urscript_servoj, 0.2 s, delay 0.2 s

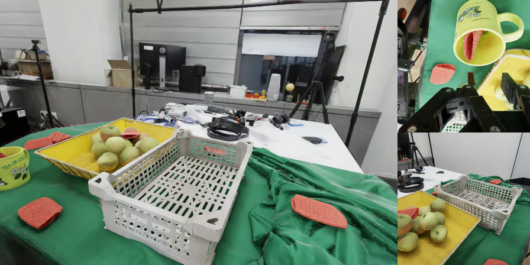R joints 28 28 37 -113 -37 105 157, 310 397 172, 13 -50 -86, 95 30 -3, 39. Camera 93 -297 357, 86 38 -34, 42 -91 5
servoj([0.4800, 0.4960, 0.6509, -1.9651, -0.6488, 1.8253, 2.7400])
rq_move(142)

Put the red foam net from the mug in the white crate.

servoj([0.5427, 0.5128, 0.6046, -1.9678, -0.6406, 1.8364, 2.8128])
rq_move(140)
